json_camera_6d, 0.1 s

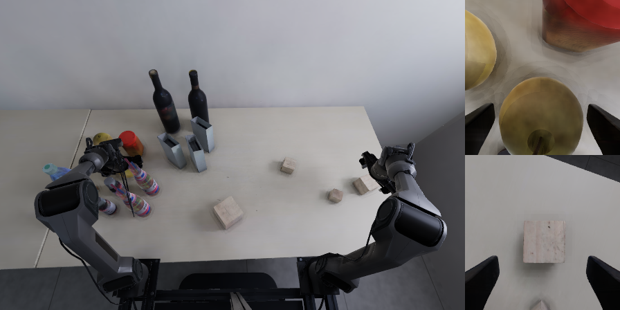R 529 83 817, 30 35 89, 37 82 -44, 91. L -433 55 897, -9 27 96, 96 -23 15, 99. Camera 861, 2 -48 -88
{"right": {"position": [0.529, 0.083, 0.817], "rotation": [0.880, -0.461, -0.112, 0.371, 0.816, -0.444], "gripper": 0.091}, "left": {"position": [-0.433, 0.055, 0.897], "rotation": [-0.265, -0.933, 0.243, 0.960, -0.232, 0.154], "gripper": 0.099}}

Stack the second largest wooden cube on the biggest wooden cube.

{"right": {"position": [0.538, 0.096, 0.846], "rotation": [0.881, -0.460, -0.112, 0.369, 0.816, -0.445], "gripper": 0.090}, "left": {"position": [-0.432, 0.037, 0.864], "rotation": [-0.257, -0.935, 0.244, 0.962, -0.226, 0.151], "gripper": 0.100}}
